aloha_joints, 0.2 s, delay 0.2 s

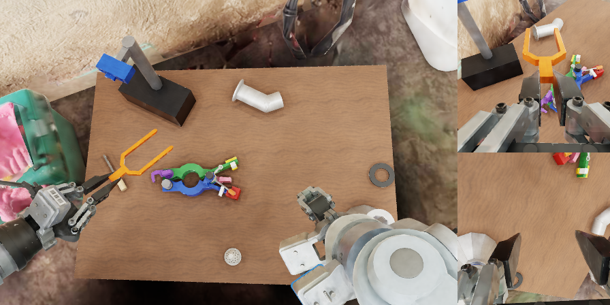R joints -122 19 43 136 -42 -8 -41, 240 -249 267, 36 23 -91, 75 50 42, 55. L joints -3 -28 112 -129 -41 -14 -48, 282 67 300, 64 -57 -51, -71 -70 -10, 12. Camera 147 -199 967, 26 11 -96, 3 -99 -11
[-0.048, -0.494, 1.963, -2.249, -0.715, -0.239, -0.839, 0.12, -2.133, 0.340, 0.744, 2.369, -0.737, -0.148, -0.722, 0.54]

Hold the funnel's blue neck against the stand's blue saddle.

[0.066, -0.414, 1.957, -2.217, -0.580, -0.402, -0.943, 0.00, -2.318, 0.392, 0.808, 2.405, -0.996, -0.152, -0.665, 0.53]
